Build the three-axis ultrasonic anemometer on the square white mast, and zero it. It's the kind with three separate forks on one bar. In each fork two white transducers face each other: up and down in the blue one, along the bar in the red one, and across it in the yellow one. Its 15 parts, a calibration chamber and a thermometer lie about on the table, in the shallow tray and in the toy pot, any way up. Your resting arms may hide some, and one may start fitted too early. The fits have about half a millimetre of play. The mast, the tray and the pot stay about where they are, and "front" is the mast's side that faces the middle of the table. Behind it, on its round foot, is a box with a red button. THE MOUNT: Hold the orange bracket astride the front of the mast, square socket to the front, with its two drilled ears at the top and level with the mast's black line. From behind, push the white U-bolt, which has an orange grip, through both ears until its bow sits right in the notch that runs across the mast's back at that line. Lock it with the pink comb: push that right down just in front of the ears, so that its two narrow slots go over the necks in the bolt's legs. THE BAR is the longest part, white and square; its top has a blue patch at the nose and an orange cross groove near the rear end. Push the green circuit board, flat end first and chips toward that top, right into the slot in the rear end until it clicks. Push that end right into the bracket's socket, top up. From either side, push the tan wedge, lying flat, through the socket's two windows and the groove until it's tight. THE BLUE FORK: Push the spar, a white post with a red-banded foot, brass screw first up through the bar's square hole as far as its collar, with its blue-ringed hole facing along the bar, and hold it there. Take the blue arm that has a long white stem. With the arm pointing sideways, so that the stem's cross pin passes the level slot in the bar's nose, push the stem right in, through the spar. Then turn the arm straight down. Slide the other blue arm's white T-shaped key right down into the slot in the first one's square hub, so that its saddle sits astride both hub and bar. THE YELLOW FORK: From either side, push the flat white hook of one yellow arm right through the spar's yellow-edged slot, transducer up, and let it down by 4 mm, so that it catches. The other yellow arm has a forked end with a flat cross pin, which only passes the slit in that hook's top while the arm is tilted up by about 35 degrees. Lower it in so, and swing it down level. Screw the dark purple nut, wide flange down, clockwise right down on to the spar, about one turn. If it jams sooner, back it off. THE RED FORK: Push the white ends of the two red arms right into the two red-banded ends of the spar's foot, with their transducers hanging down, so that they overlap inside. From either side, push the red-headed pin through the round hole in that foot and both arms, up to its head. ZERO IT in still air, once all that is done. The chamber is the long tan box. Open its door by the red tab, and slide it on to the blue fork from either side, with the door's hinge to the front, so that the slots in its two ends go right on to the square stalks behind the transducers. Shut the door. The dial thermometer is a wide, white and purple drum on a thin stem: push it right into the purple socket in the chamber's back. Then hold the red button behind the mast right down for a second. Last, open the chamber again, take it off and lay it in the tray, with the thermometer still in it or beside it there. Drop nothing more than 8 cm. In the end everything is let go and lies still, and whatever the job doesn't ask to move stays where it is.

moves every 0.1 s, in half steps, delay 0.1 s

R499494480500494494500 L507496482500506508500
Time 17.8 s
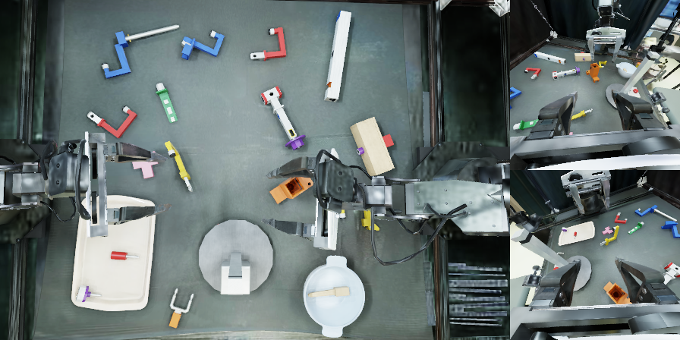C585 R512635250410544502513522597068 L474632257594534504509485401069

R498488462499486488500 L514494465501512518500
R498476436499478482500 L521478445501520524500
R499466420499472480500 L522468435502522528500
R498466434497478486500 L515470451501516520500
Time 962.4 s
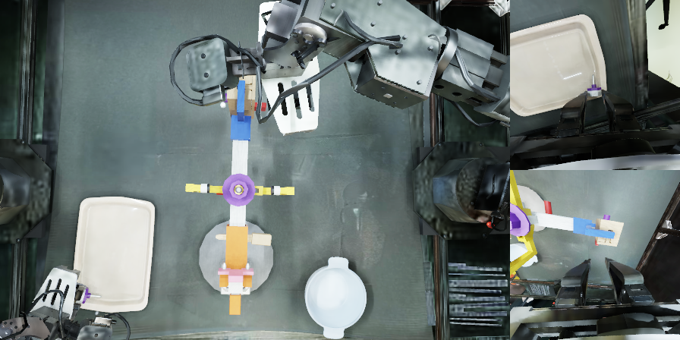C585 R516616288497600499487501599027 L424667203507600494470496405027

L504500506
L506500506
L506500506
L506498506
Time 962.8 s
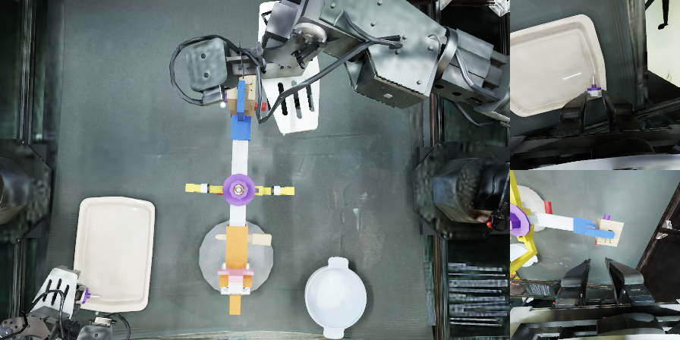C585 R516616288497600499487501599027 L424667203506600494470496405027

L506500506
L506500506
L506500506
L506500506
L506500506
L506500506
L504500506
L502500504
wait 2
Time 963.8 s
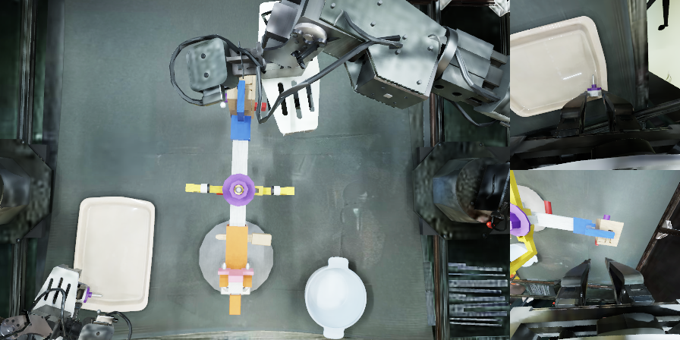C585 R516616288497600499487501599027 L424667203507600494471496404027

L500480502
L502462502
L517452517498492502490
L530450532496484506490
L537462554495476510490
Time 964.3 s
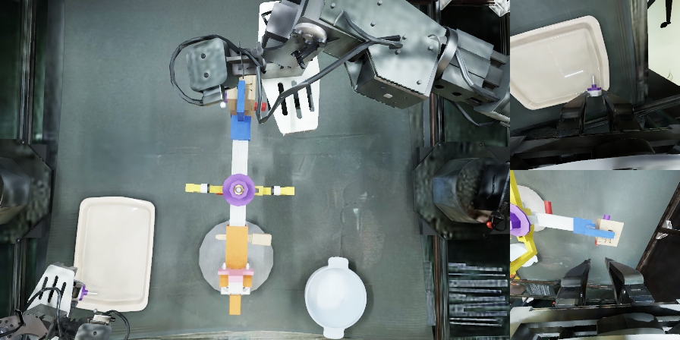C585 R516616288497600499487501599027 L425663207504600496472497404027

L540472562491472513490
L535480554489474513490
L531482556487472513490
L534478560483472511490
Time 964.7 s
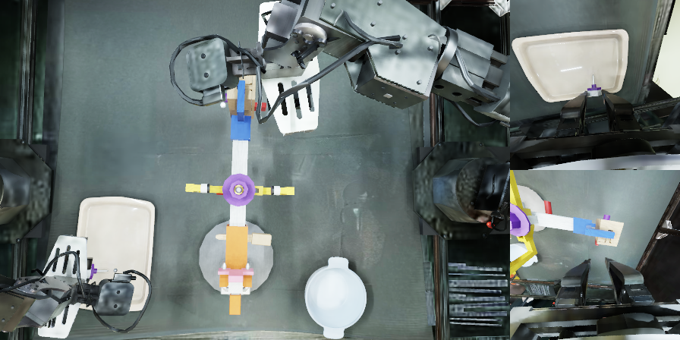C585 R516616288497600499487501599027 L430659217496600492487491401027

L529482548484476509490
L531478548480476507490
L537474548476476505490
L534478540480478501490
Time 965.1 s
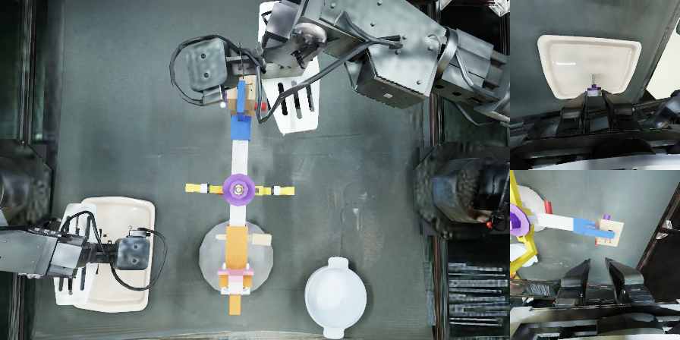C585 R516616288497600499487501599027 L434657227491598481501481402027

L541476542478478499490
L547472543474480498490
L542474542478480497490
L549476543478482493490
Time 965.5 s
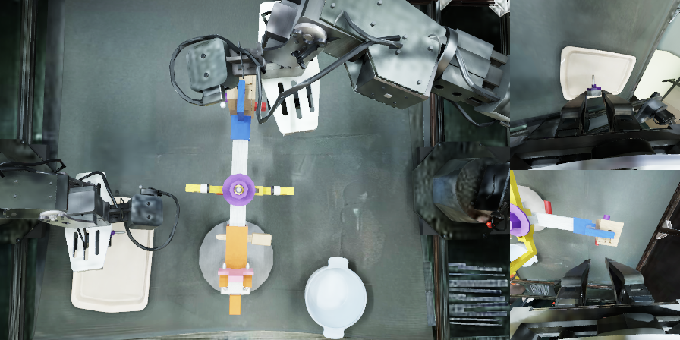C585 R516616288497600499487501599027 L441653236494594467514468406027

L553474543475486489490
L557472547475486489490
L559472551477486487490
L563470552479488485490
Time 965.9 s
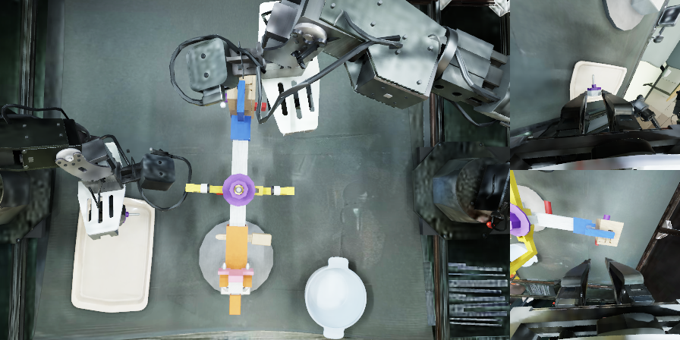C585 R516616288497600499487501599027 L448650244502589454519455413027

L563470554479488483490
L564470560481490479490
L562468561483492477490
L562466563483494477490
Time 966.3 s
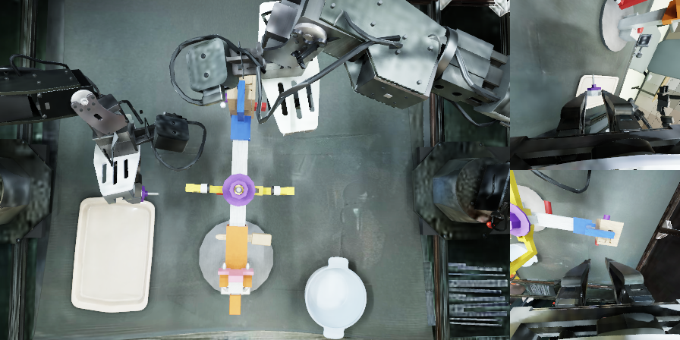C585 R516616288497600499487501599027 L458646254513582445519443420027

L560466563485494475490
L556466565487494475490
L556466567487496475490
L552466569488496473490
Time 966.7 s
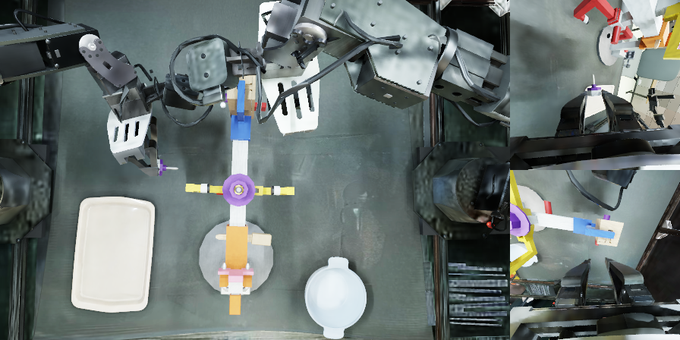C585 R516616288497600499487501599027 L467641265526575439513435425027

L550464571490496471490
L548464573492496470490
L542466572494498472490
L538466566496498474490
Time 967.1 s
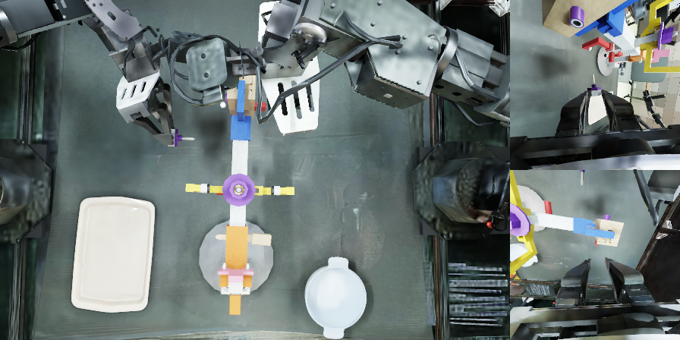C585 R516616288497600499487501599027 L474637277537567436504430429027

L533468556497498476490
L524474539499498482490
L522476529499500484490
L523476525499500486490
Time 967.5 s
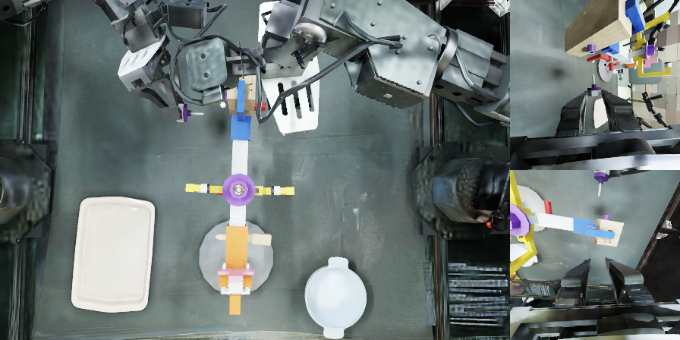C585 R516616288497600499487501599027 L478634286545562435497428430027

L521478525499500486490
L519480523501498488490
L515482515501498490490
L519482511502500492490
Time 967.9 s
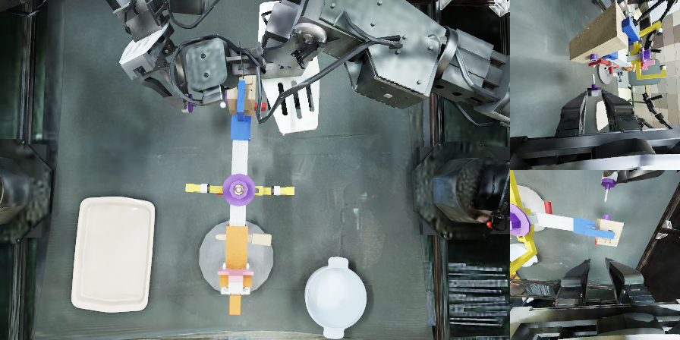C585 R516616288497600499487501599027 L480633290548559435494428430027

L522482507502500494490
L524484507
L526484504
L524484499
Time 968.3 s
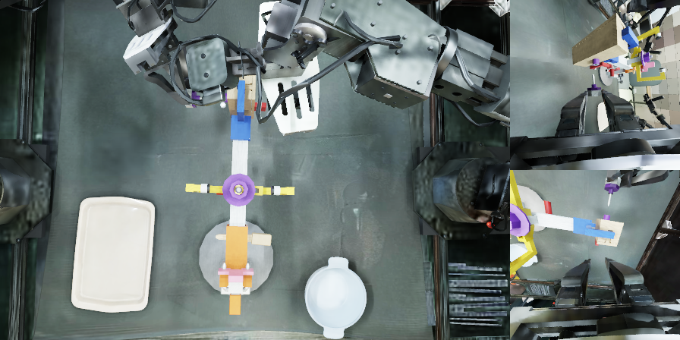C585 R516616288497600499487501599027 L482633291549559436494429430027

L520484497
L516486495
L512486495
L512486495
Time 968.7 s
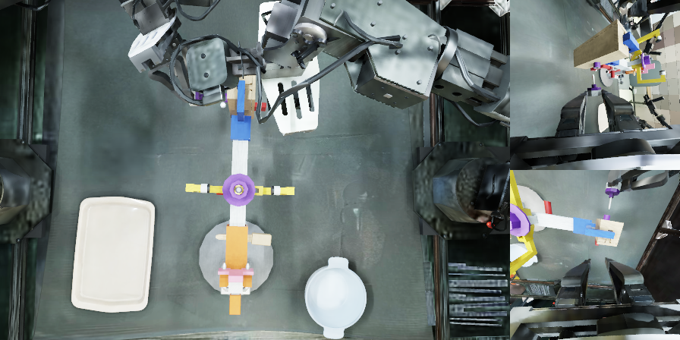C585 R516616288497600499487501599027 L483633292549559436494429430027

L512486495
L512486495
L512486495
L512486495
L510486495
L506490498
L502494500
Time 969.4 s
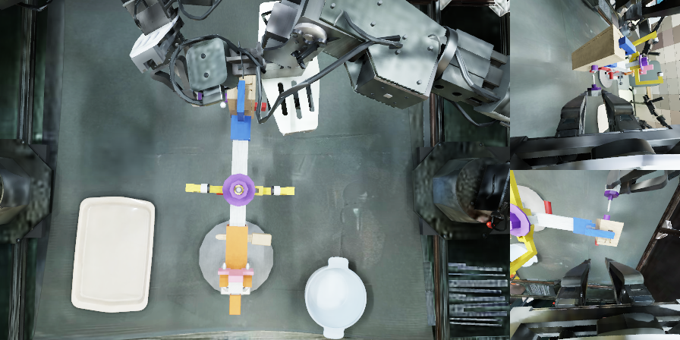C585 R516616288497600499487501599027 L485632291549559436493429430027

L502496500
L502496500
L502496500
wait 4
L504498496
L508498494498502500490
L508500496
L504502498
hold
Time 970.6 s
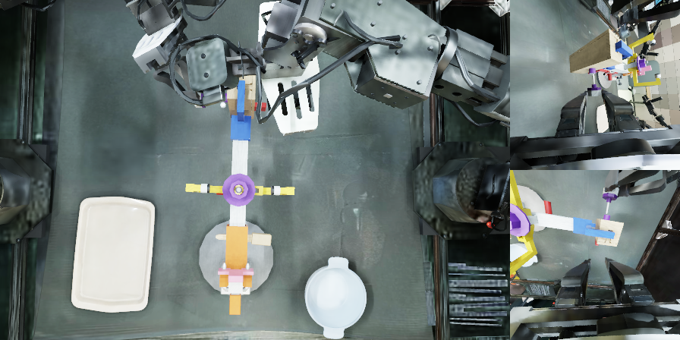C585 R516616288497600499487501599027 L486631291549558435492429430027

hold
hold
L500504502
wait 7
L500498502500502502490
L498496506500504504490
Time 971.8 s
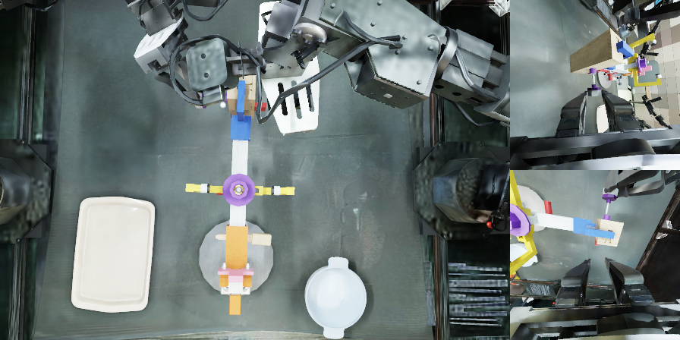C585 R516616288497600499487501599027 L486631291549558435492429430027

L498498504
L500500502
hold
L502502498
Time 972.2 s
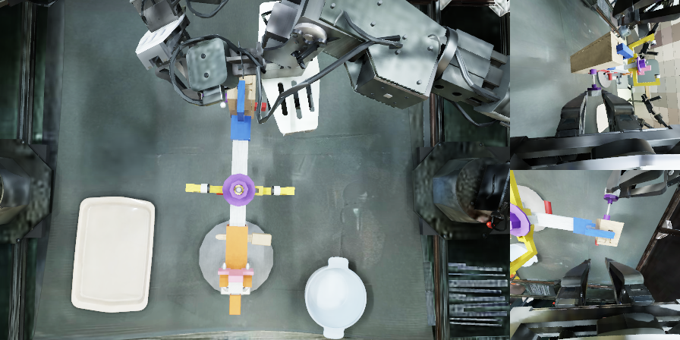C585 R516616288497600499487501599027 L486631291547558434492428431027

L504500498
L506502498
L508502498
L510502495
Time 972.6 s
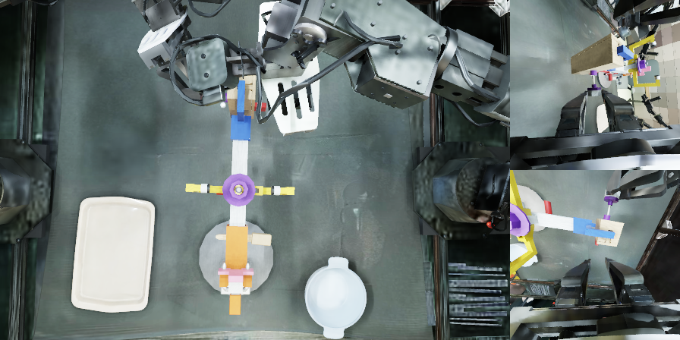C585 R516616288497600499487501599027 L487631292547559434492428431027

L508500496
L508500498
L506502498
L504500498
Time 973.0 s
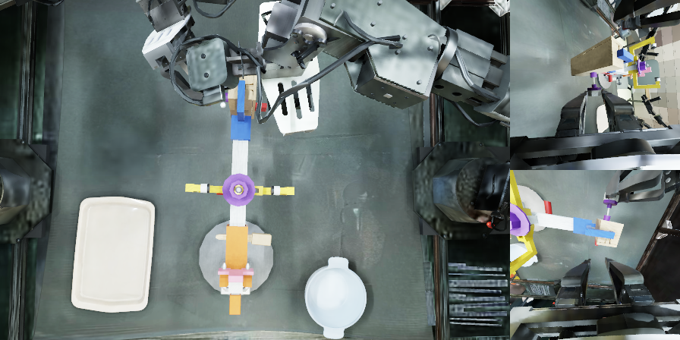C585 R516616288497600499487501599027 L488631291547559434492428431027

hold
hold
hold
hold
hold
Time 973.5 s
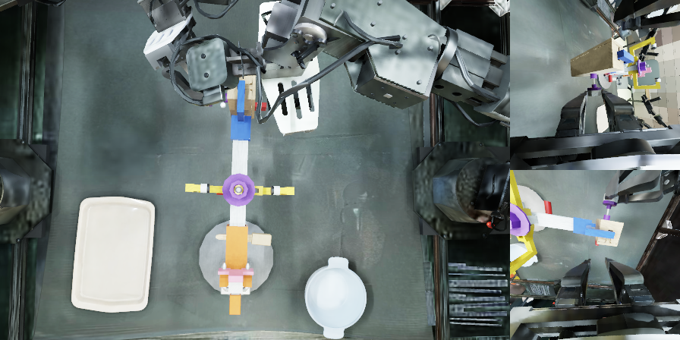C585 R516616288497600499487501599027 L489631291547559434492428431027

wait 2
L502500500
L506500500
L508500500
L508502498
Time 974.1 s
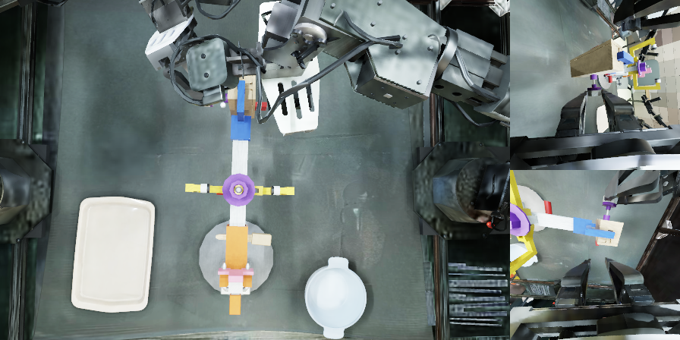C585 R516616288497600499487501599027 L489631291547559434492428431027

L510502499
L510500499
L510502499
L506500500
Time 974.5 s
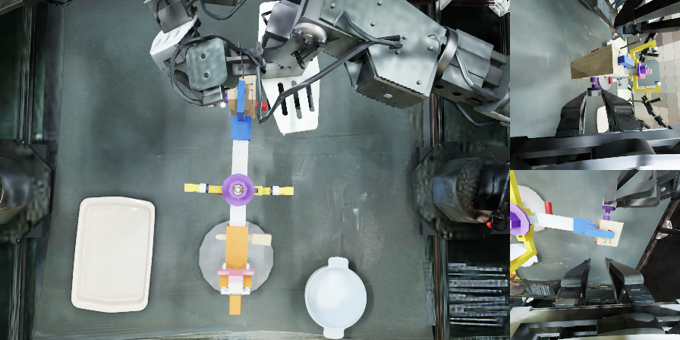C585 R516616288497600499487501599027 L491631291547559434492429431027

L508500500
L508500498
L506502498
L504502500
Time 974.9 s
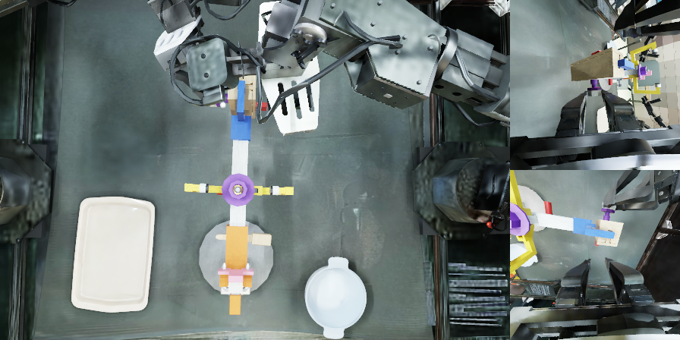C585 R516616288497600499487501599027 L492631291547559434492429431027

L504500498
hold
hold
hold
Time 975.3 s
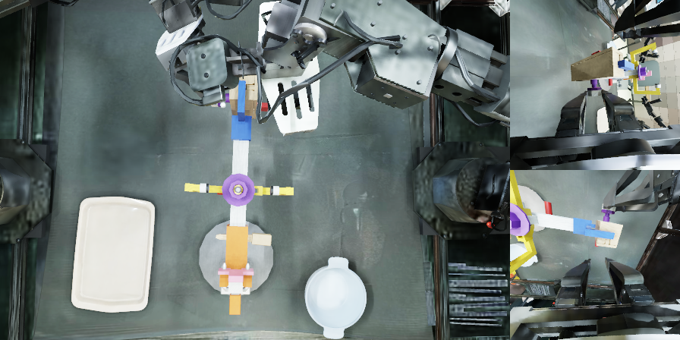C585 R516616288497600499487501599027 L492631291547559434492429431027

hold
L500502498500500500520
L500502498500500500520
L500502498500500500517
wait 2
